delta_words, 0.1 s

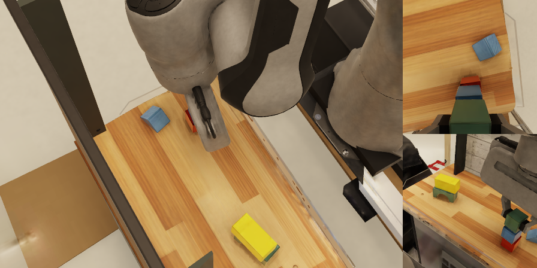R 0 767 397, 16 99 5, -31 0 95, 29. Camera 851, 0 91 41, 100 0 0

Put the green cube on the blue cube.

R left 1 down 6 away 1 tipaway 0 close 4
